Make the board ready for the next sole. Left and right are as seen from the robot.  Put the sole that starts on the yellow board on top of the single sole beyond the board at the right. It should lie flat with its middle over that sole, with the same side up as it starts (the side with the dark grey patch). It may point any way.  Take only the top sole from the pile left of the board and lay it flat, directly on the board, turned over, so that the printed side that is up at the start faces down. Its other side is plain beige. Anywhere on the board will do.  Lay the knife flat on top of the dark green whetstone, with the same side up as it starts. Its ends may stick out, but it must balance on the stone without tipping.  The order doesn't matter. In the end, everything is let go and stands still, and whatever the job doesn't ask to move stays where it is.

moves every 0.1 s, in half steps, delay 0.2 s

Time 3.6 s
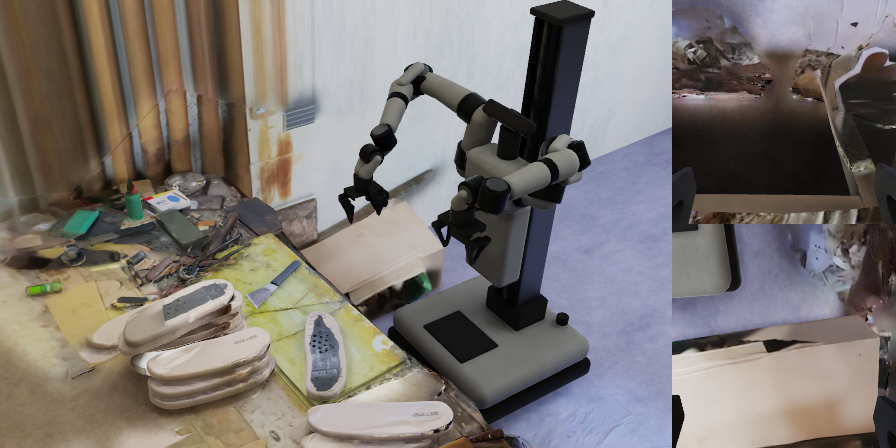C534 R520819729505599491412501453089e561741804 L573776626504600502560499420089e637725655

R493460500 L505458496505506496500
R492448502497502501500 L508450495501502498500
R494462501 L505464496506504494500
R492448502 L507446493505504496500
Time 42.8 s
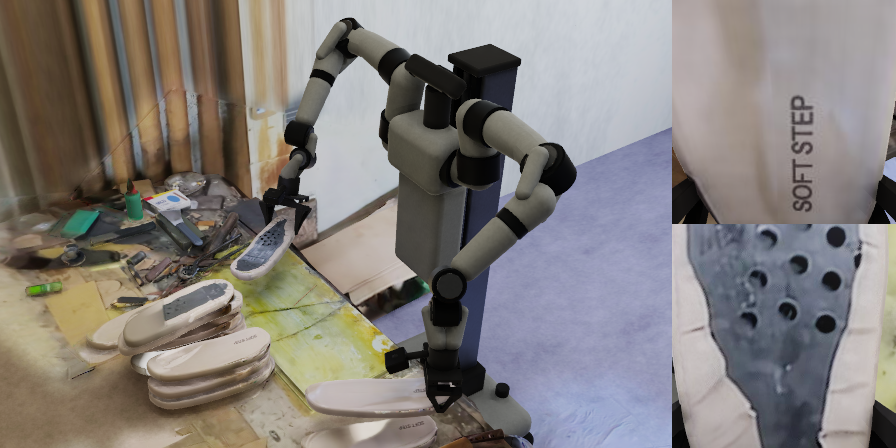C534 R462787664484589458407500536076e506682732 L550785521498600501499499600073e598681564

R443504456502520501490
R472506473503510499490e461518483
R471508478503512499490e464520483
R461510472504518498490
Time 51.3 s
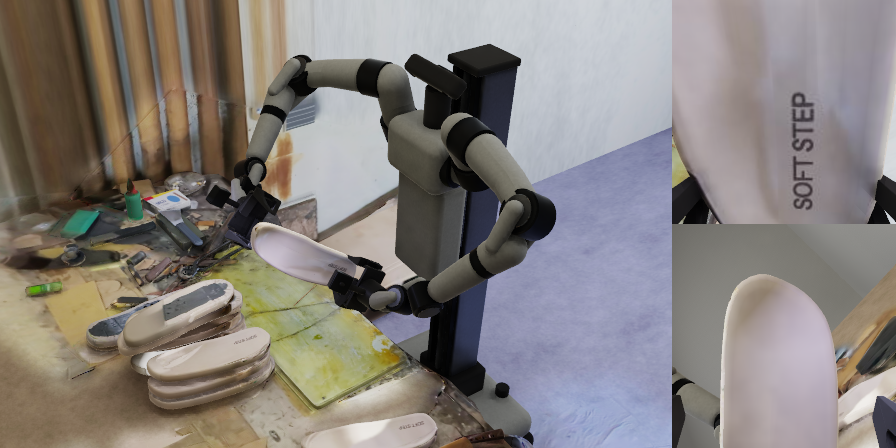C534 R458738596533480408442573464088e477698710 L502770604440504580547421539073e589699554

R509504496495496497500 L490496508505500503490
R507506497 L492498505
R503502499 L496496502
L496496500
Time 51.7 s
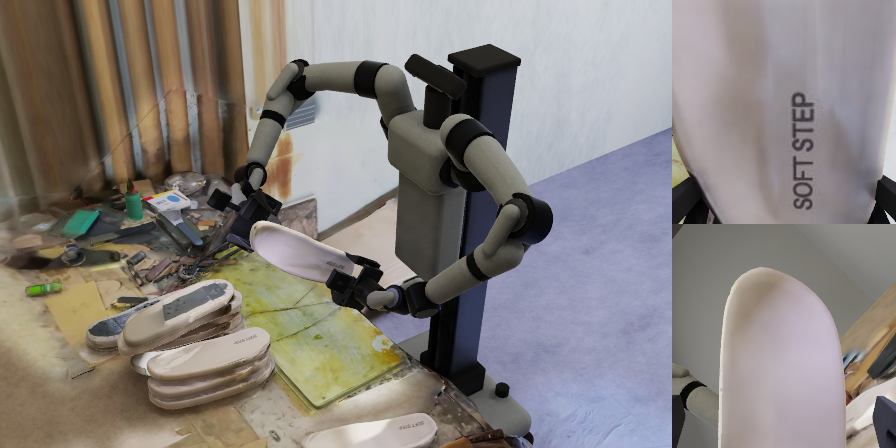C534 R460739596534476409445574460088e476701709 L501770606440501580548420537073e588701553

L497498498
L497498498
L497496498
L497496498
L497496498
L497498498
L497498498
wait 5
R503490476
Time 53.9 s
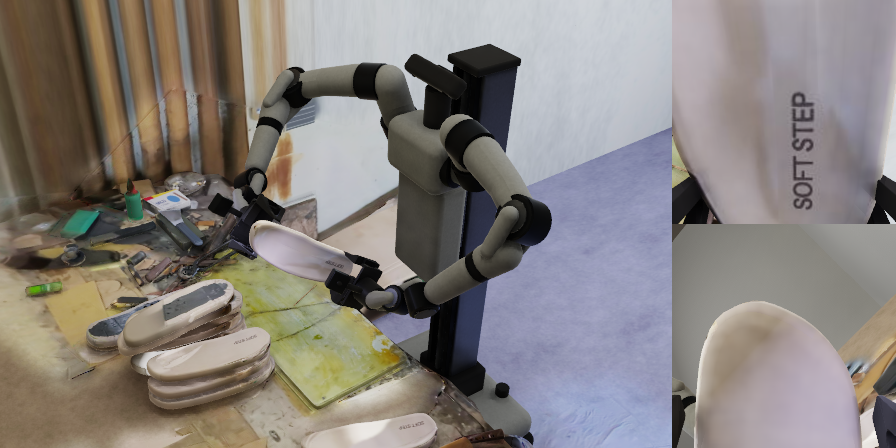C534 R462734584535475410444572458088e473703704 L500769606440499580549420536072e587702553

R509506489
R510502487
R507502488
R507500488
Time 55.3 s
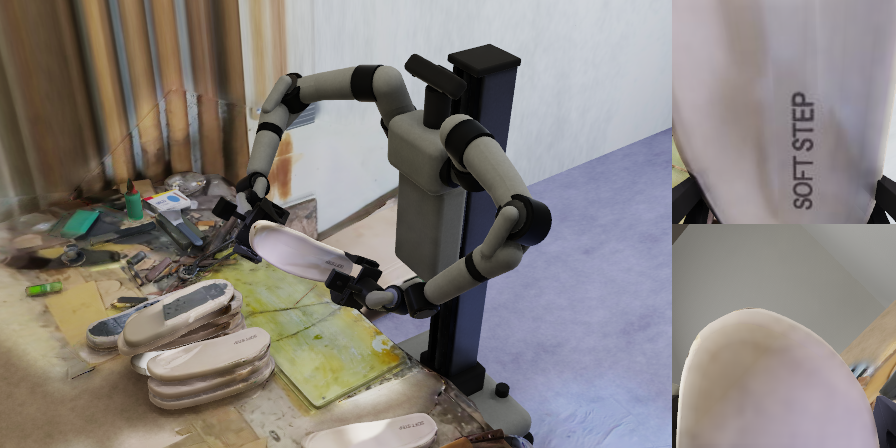C534 R465735580535475410445572458088e472707702 L500769606440499580549420536072e587702553

hold
hold
hold
hold
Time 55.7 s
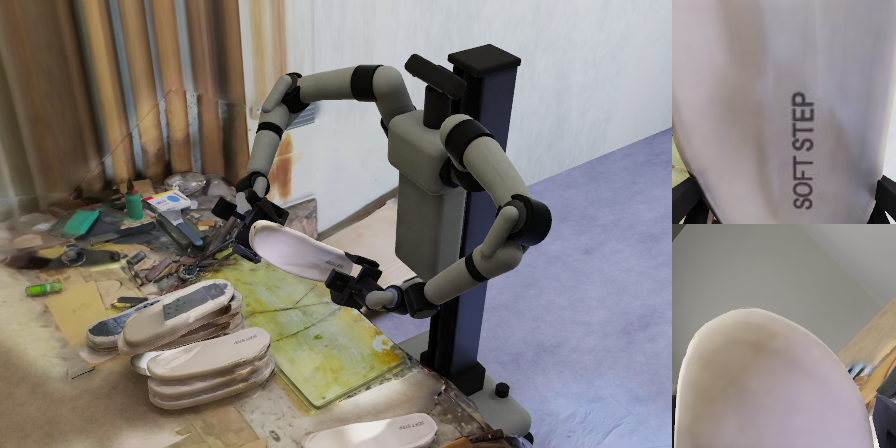C534 R465735581535475410445572459088e472706702 L500769606440499580549420536072e587702553

R500500500500502500460
R500500500500502500460
R498498499500500500460
R498498499500500500460
R498498499500500500460
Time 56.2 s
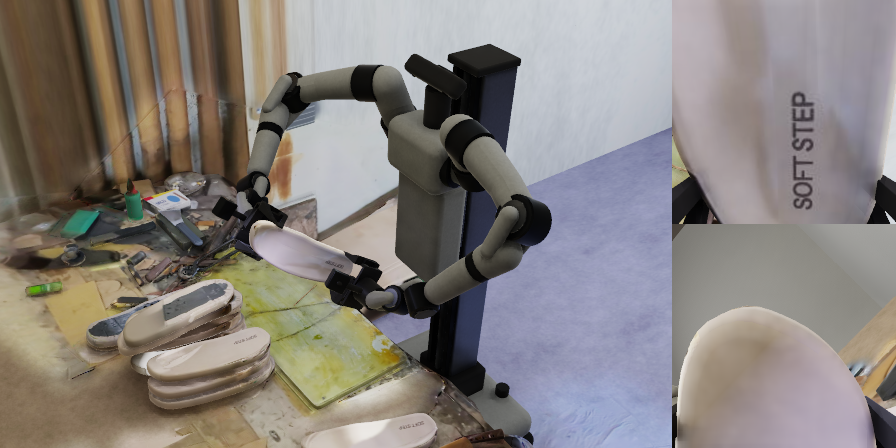C534 R465735581535475409445573459073e472706703 L500769606440499580549420536072e587702553

R500500500500500500460
hold
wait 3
L500498500500500500518
L500498500499500502518
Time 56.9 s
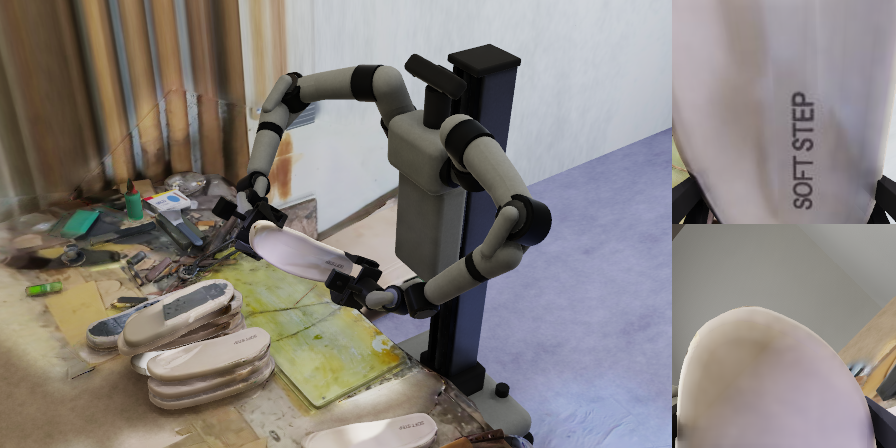C534 R465735581535475409445573459073e472706703 L500769606440499580549420536072e587702553

L500498500500500500516
hold
hold
hold
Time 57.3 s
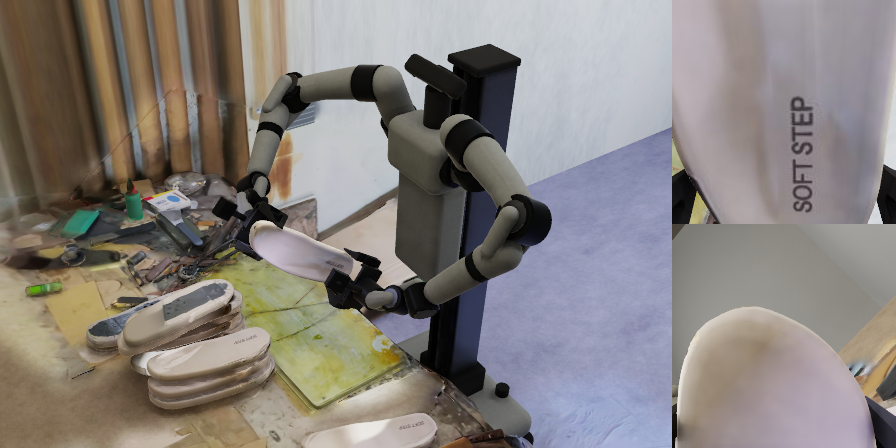C534 R465735581535476409445573459073e472706703 L500769606440499580549421536088e587702553

hold
L518500478
L534500455
L543504435494498494500
L541506429489496491500
L536498442490498494500
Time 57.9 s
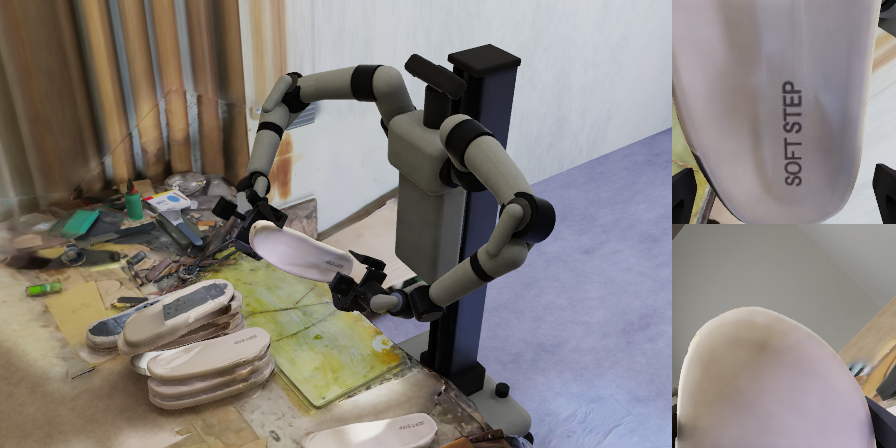C534 R465735581535476409445573459073e472706703 L503769601440498580548420535088e590700554

R507508504505496508490 L537500440489498491500
R515520507510492518490 L537500436488498488500
R518522509512490522490 L536498430486498489500
R514518508512492522490 L535498432486498489500
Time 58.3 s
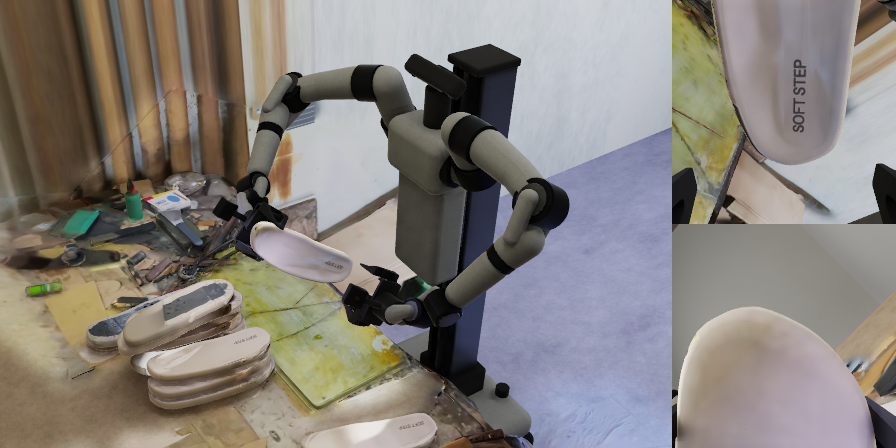C534 R466737581537479410443572460073e472706703 L510769589439507579543419541089e596694557

R514520508514492523490 L531494430484498488500
R513524510514492523490 L530496432484498488500
R513522510514492523490 L529494431484498488500
R513522510514492523490 L531496430485498486500
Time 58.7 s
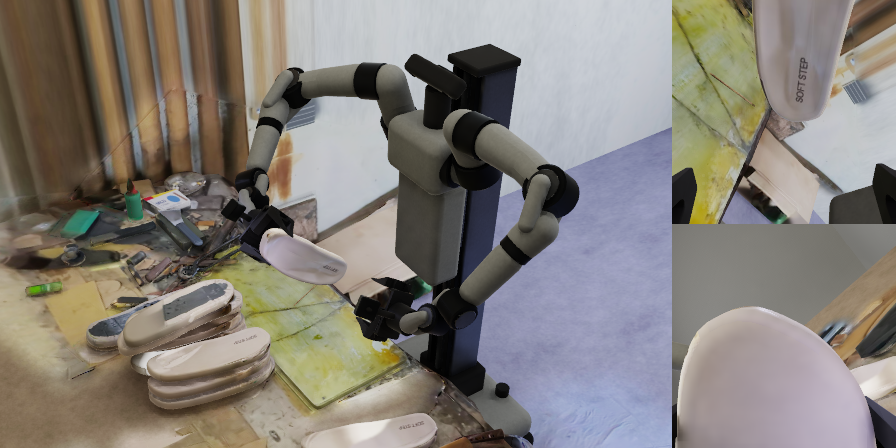C534 R470742583545493411435566462073e473703702 L517769576439521577535420549089e600689560

R513520510514492523490 L531494430485496486500
R513520510512492522490 L530494432485496486500
R514522508512492522490e503490502 L532496433484498488500
R514522508514492523490 L530494432484498488500
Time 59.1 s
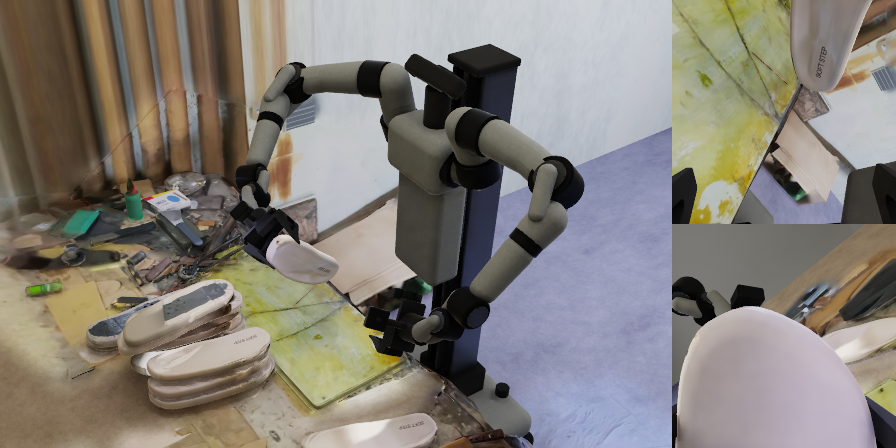C534 R473747585550509414428559464073e474699702 L523769562441534573527423558089e602687562

R521526511517490527490 L520496460491498492500
R522528514519488530490 L506496487
R525530513519486530490
R526532511518484532490
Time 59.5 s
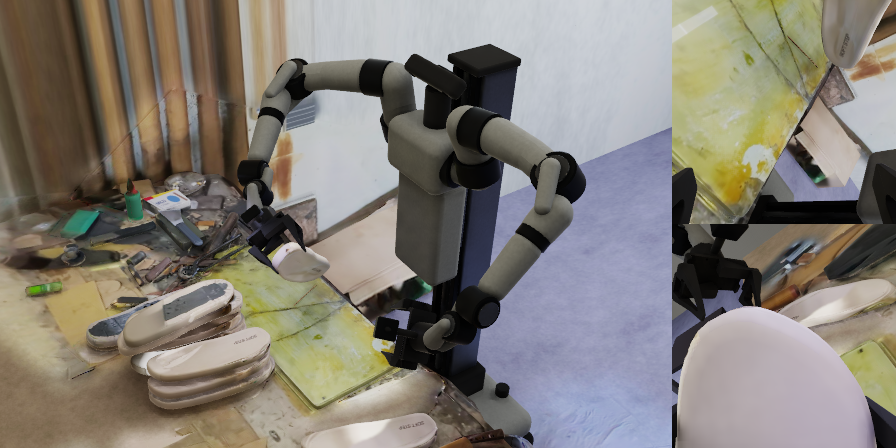C534 R476753588552527419421550465073e474696702 L527768552442544568520427565089e603685563

R529530511518484532490 L503500502
R529530511520484533490 L503500502
R527530510520486533490
R527530510518486532490
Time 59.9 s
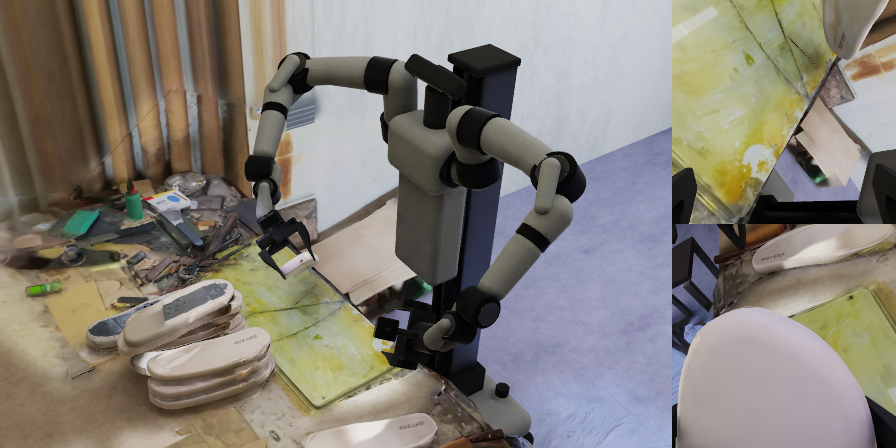C534 R480761591551550430415537464073e476692700 L527768552442544568520427565089e603685563

R527530510518484532490
R526532511520484533490
R524530510520484533490
R527530510518484532490e500490469
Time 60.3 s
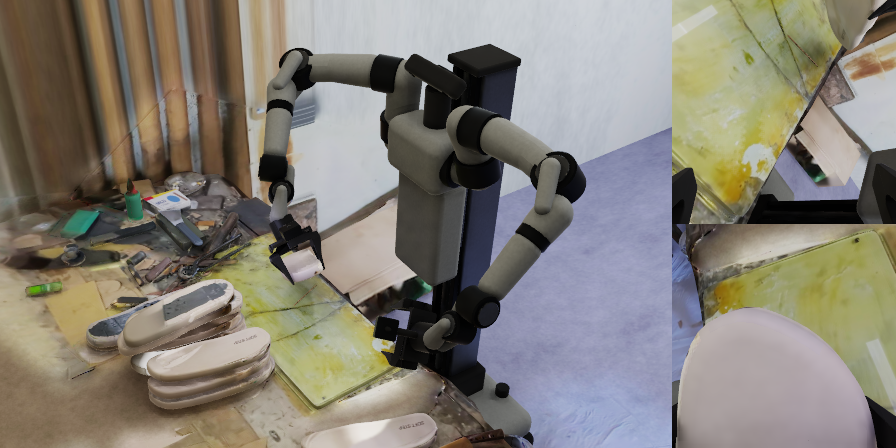C534 R485769594544570443412523460073e476688695 L527769552442544568521427565089e603685563

R526536511518484532490e498494466
R528540512518484532490
R526550511518486532490
R524560507515486528490
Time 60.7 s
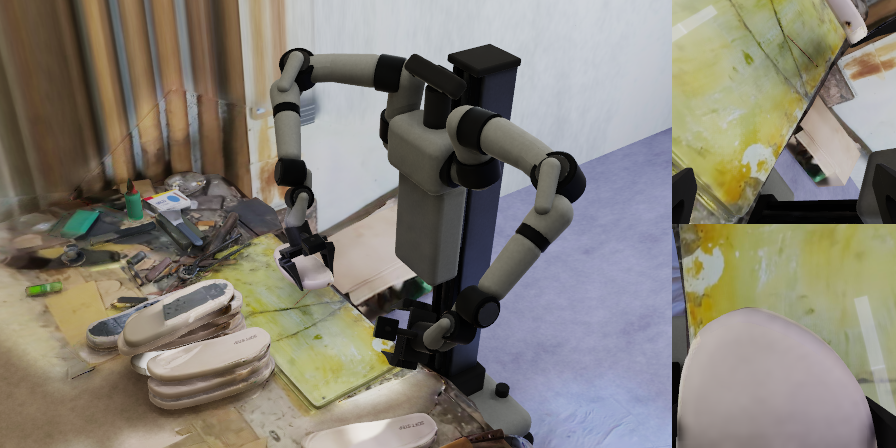C534 R489777597532585458412510453073e477686689 L527768552442544568521427565089e603685563

R518542504510488518490
R510544499505494508490
R499552497
R502556501
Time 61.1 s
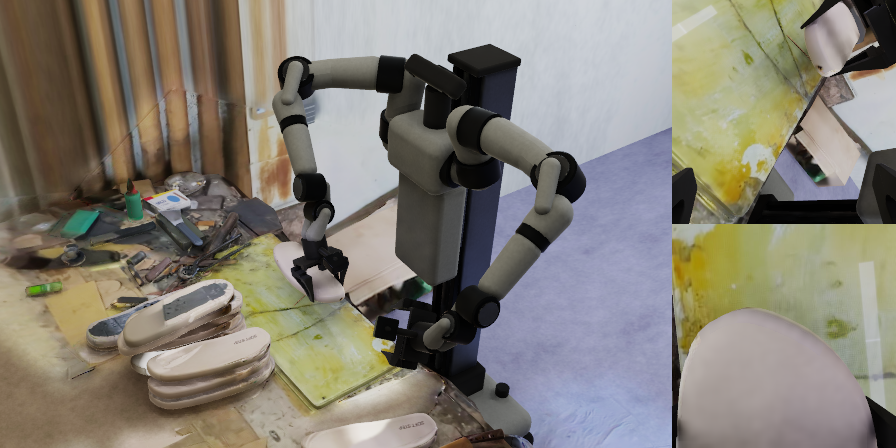C534 R494787599521593469415501447073e476687680 L527768552442544569521427565089e603685563

R508528498
R503520495
R500524496
R501526494
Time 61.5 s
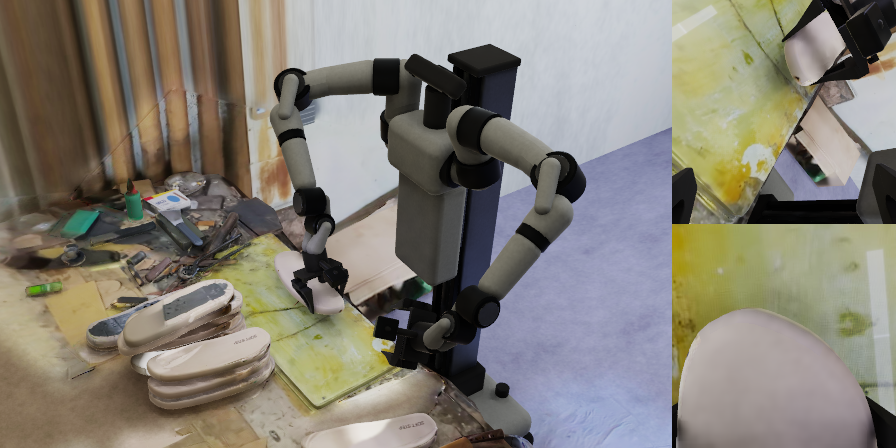C534 R494796600520593471415502447073e474693677 L527768552442544569521427565089e603685563

R505522496
R502514497e494520499
R502510497e494518501
R501510498
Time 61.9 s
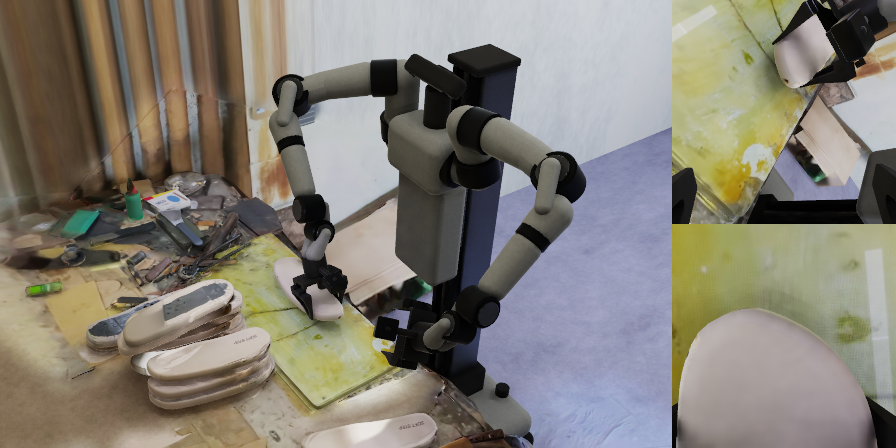C534 R493801600520593470415501447073e473696676 L527768552442544568521427565089e603685563

R496508495
R496508495
R496508495
R500508496
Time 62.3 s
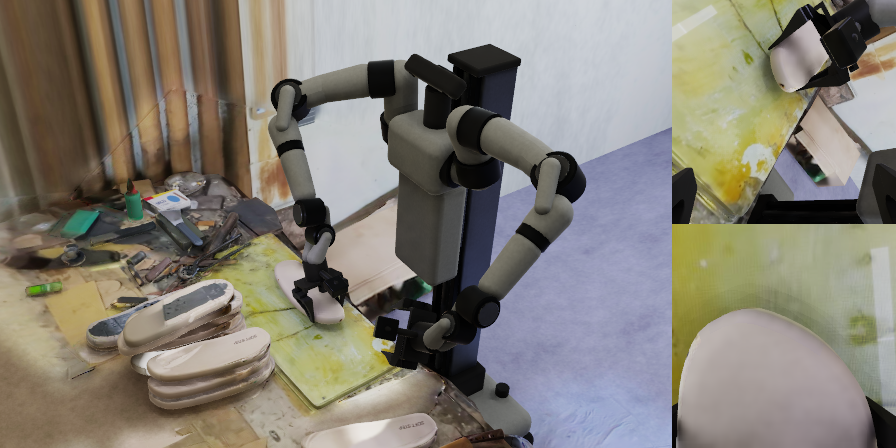C534 R494803600520593471415501447073e472699676 L527768552442544569521427565089e603685563

R500504496
R499500494
R499498494
R500498496
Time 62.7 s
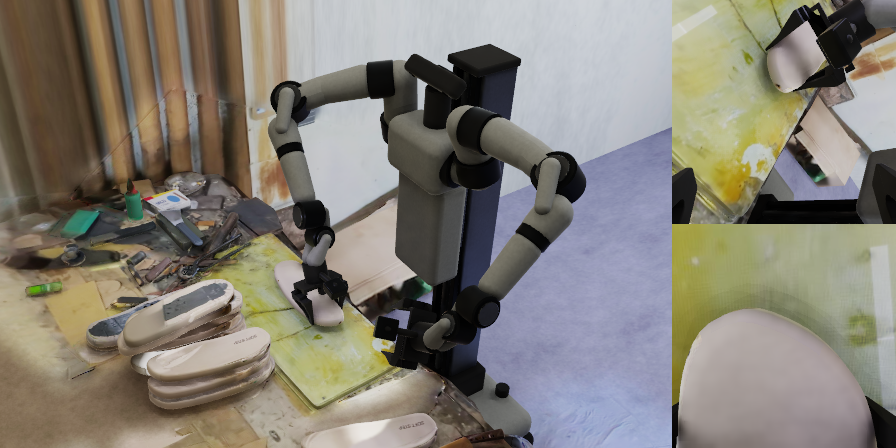C534 R494805600520593470415501447073e472700675 L527768552442544569521427565089e603685563

R500498496
R500498496
R500498496
R500498496
R500500496
R502498497
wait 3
R501498498499500502517
R501498498499500502517
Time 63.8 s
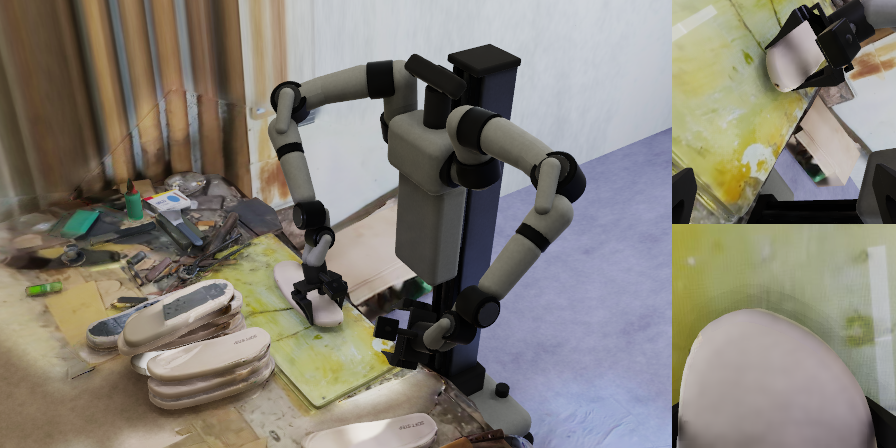C534 R493805600519593470415500447073e472700675 L527768552442544569521427565089e603685563

R500498500500500500516
hold
hold
hold
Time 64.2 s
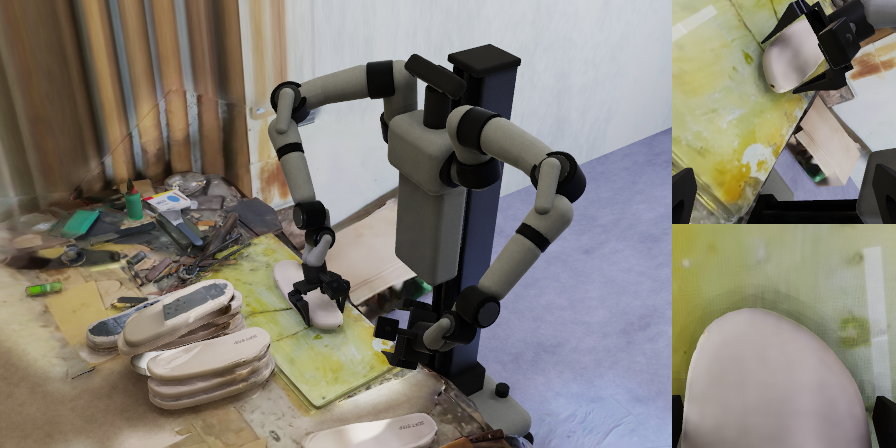C534 R493805599518593469415499447088e472700675 L527768552442544569521427565089e603685563

hold
R500472504
R497446505
R484432526
R471434543
R467450562
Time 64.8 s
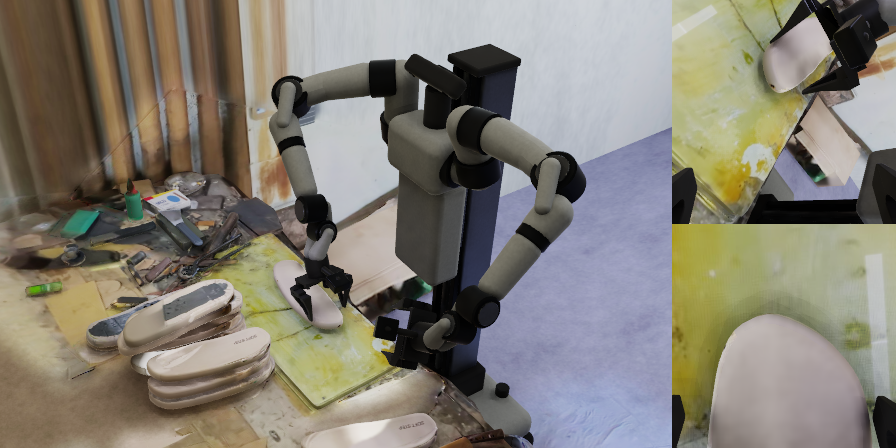C534 R494799600519593469416499445089e473696678 L527768552442544569521427565089e603685563

R467468569
R470478564
R471476559
R472474560
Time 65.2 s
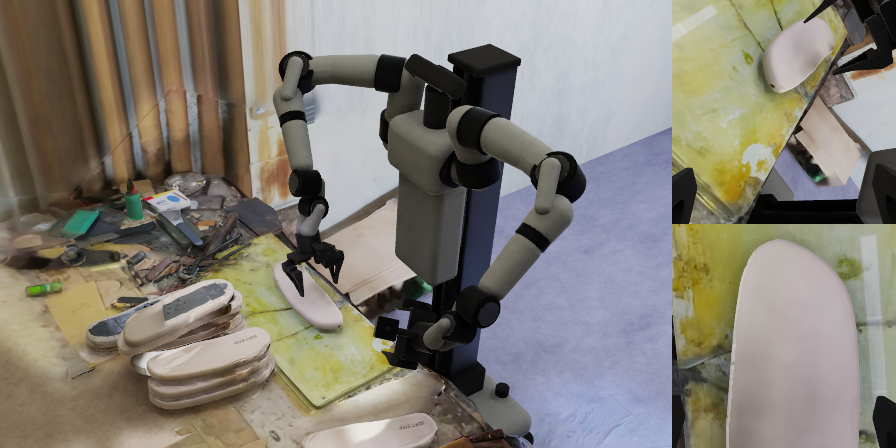C534 R489790611519593469416499446089e477686690 L527768552442544568521427565089e603685563

R471478559
R481484535e517490541
R488486528e514494534
R490488531
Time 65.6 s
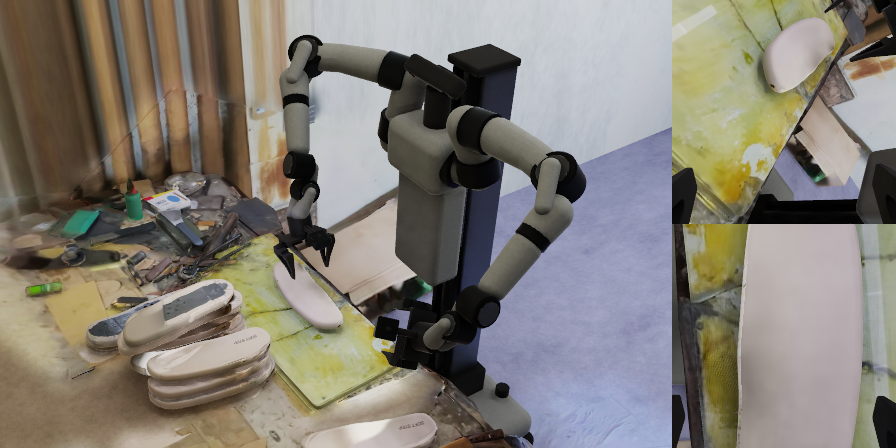C534 R483786622518593469416499447089e482681700 L527768552442544568521427565089e603685563

R486488531
R489488526
R495490520
R496492518
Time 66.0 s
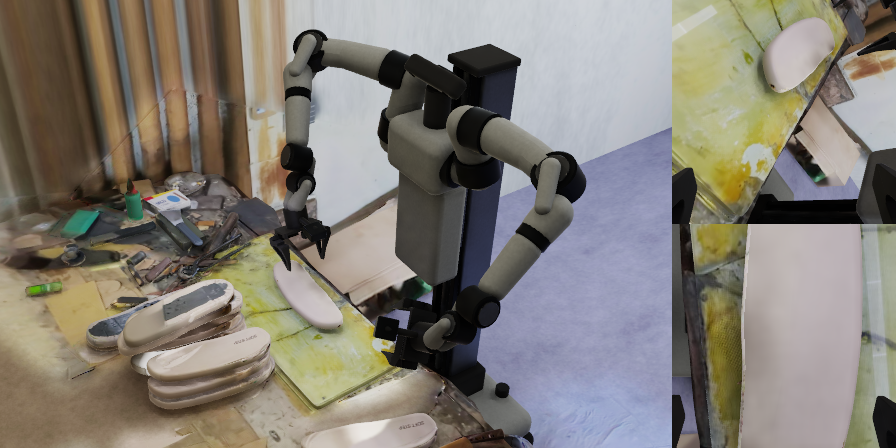C534 R481784627518593469415499447089e485680705 L527768552442544568521427565089e603685563

R497494517
R496494514
R497494512
R497494512
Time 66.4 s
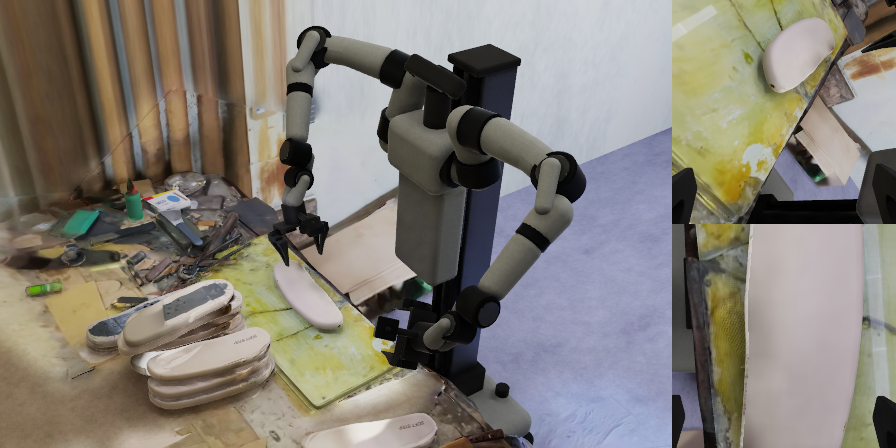C534 R480783629518593469415499447089e487678708 L527768552442544568521427565089e603685563

R499494513
R500496512
R500498507
R501498503
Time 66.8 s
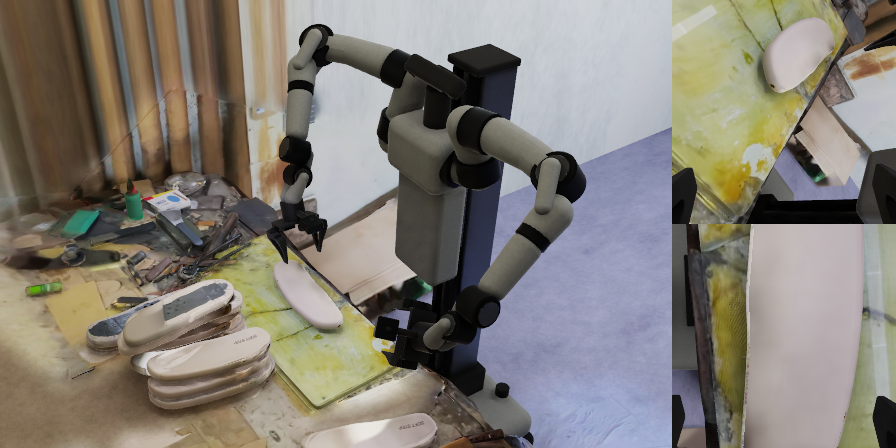C534 R479782631518593469415499447089e488678710 L527768552442544568521427565089e603685563

R502498504
R502498504
R501498503
R501498503
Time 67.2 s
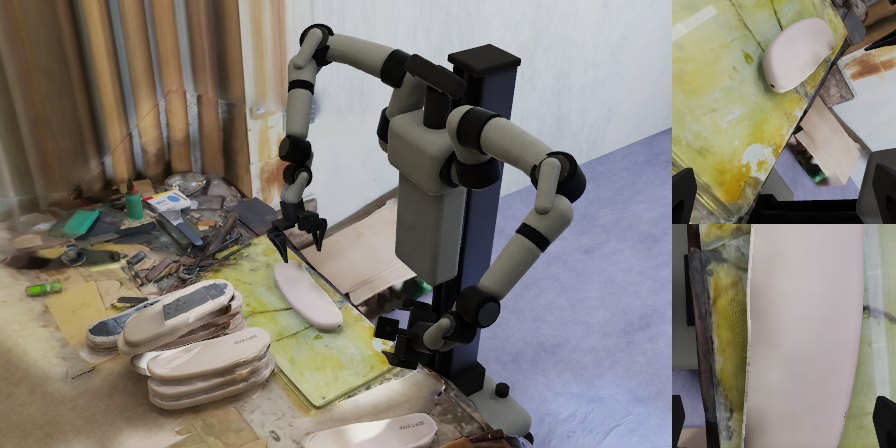C534 R479782631518593469415499447089e489678710 L527768552442544568521427565089e603685563

R502498504
R501498503
R501498503
R501498503
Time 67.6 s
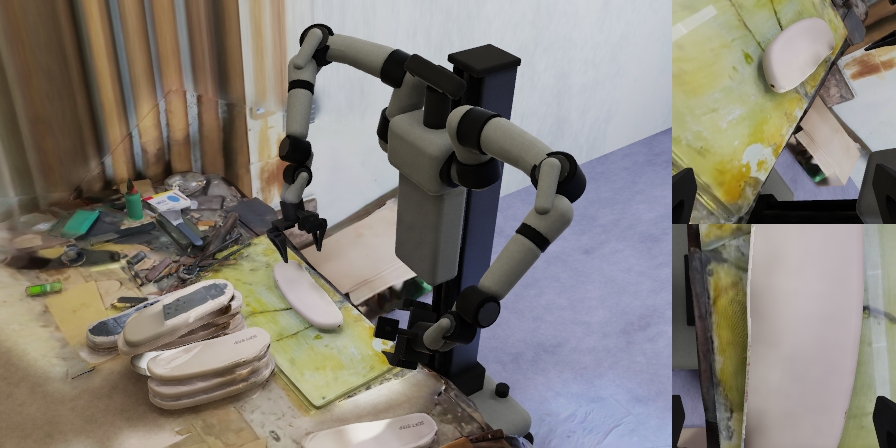C534 R479782631518593469415499447089e489678710 L527768552442544568521427565089e603685563

R502498504
R502498504
hold
hold
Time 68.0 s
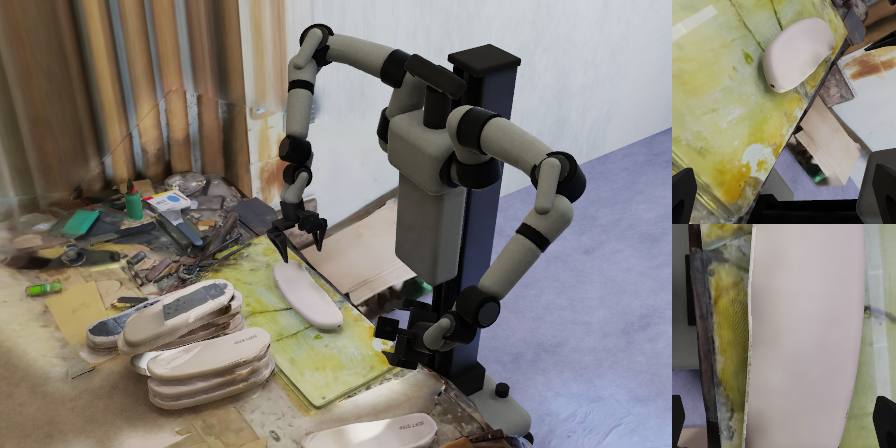C534 R479782631519593469415499447089e489678710 L527768552442544568521427565089e603685563

done
